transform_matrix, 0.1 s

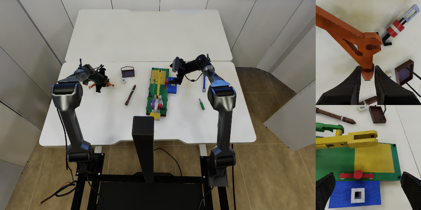R 501 -90 123, 20 67 -71, 98 -7 21, 99. L 466 301 49, 34 -23 -91, 91 -15 38, 18. Camera -198 -17 968, 50 0 -87, 3 -100 2
right matrix: -0.089 0.976 0.198 0.501 0.736 -0.070 0.673 -0.090 0.671 0.205 -0.712 0.123; gripper: 0.099
left matrix: 0.220 0.914 0.342 0.466 0.963 -0.148 -0.226 0.301 -0.156 0.379 -0.912 0.049; gripper: 0.018

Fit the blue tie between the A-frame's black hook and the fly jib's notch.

right matrix: -0.088 0.976 0.199 0.501 0.735 -0.071 0.674 -0.090 0.672 0.206 -0.711 0.123
left matrix: 0.444 0.775 0.451 0.477 0.890 -0.441 -0.118 0.306 0.107 0.454 -0.885 0.062; gripper: 0.004
